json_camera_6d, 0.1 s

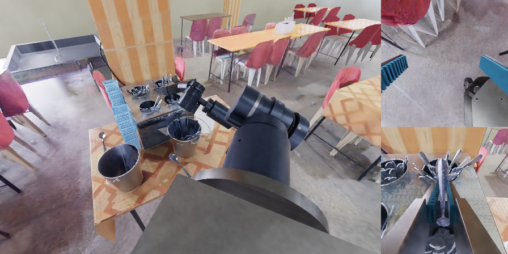R -108 -224 916, -45 -22 87, 87 -34 36, 12. L -407 779 234, -48 48 73, 41 -62 67, 92. Base. Head -67 42. Camera 765, -1 -74 -67
{"right": {"position": [-0.108, -0.224, 0.916], "rotation": [-0.211, -0.914, -0.345, 0.870, -0.337, 0.360], "gripper": 0.012}, "left": {"position": [-0.407, 0.779, 0.234], "rotation": [-0.776, -0.624, -0.095, 0.412, -0.615, 0.672], "gripper": 0.092}, "base": [0.000, 0.000, 0.000], "head": [-1.161, 0.732]}

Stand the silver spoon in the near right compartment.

{"right": {"position": [-0.107, -0.221, 0.920], "rotation": [-0.214, -0.916, -0.338, 0.871, -0.336, 0.359], "gripper": 0.005}, "left": {"position": [-0.407, 0.779, 0.234], "rotation": [-0.776, -0.624, -0.094, 0.413, -0.615, 0.672], "gripper": 0.092}, "base": [0.000, 0.000, 0.000], "head": [-1.159, 0.732]}
